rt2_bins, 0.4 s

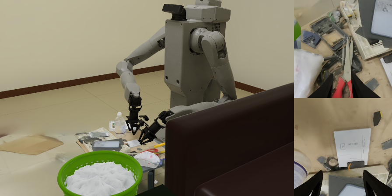R 441 -31 85, 11 -3 -99, 20 98 0, 60. L 484 140 97, 70 -24 -68, -33 -94 0, 27. Camera 1373 1485 967, -54 -77 -34, -82 57 0

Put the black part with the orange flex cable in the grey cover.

0 145 136 112 120 114 146 84 105 158 121 128 129 136 178
